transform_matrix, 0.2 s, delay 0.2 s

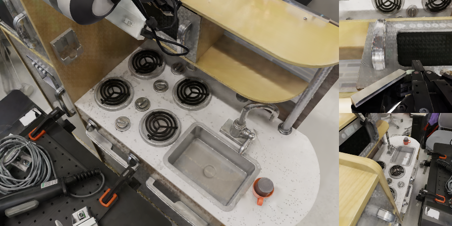R 656 29 389, 48 3 -88, -5 100 0, 1. Camera 239 -364 913, 37 34 -87, 68 -74 0
matrix: -0.877 -0.047 0.478 0.656 -0.039 0.999 0.027 0.029 -0.479 0.005 -0.878 0.389; gripper: 0.001

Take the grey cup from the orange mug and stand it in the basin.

matrix: -0.891 -0.048 0.451 0.589 -0.045 0.999 0.016 -0.006 -0.451 -0.006 -0.892 0.388; gripper: 0.002
